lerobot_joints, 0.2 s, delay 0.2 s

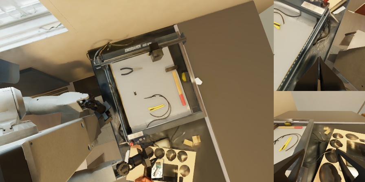R joints 31 -4 -2 126 -4 -26 1, 445 -234 131, 93 3 -36, 3 -100 0, 89. L joints -39 7 -10 -136 -50 34 71, 245 54 81, 26 -55 -79, -90 -43 1, 2. Camera 441 104 1068, 2 5 -100, 95 -30 0
{"right_j1.pos": 31.1, "right_j2.pos": -4.1, "right_j3.pos": -1.6, "right_j4.pos": 126.2, "right_j5.pos": -4.3, "right_j6.pos": -26.5, "right_j7.pos": 0.8, "right_grip.pos": 99, "left_j1.pos": -38.7, "left_j2.pos": 6.8, "left_j3.pos": -10.1, "left_j4.pos": -135.9, "left_j5.pos": -50.2, "left_j6.pos": 33.9, "left_j7.pos": 70.8, "left_grip.pos": 2}

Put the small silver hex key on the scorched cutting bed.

{"right_j1.pos": 31.1, "right_j2.pos": -4.1, "right_j3.pos": -1.6, "right_j4.pos": 126.2, "right_j5.pos": -4.3, "right_j6.pos": -26.5, "right_j7.pos": 0.8, "right_grip.pos": 99, "left_j1.pos": -38.9, "left_j2.pos": 5.9, "left_j3.pos": -9.6, "left_j4.pos": -137.7, "left_j5.pos": -50.8, "left_j6.pos": 33.7, "left_j7.pos": 71.8, "left_grip.pos": 0}
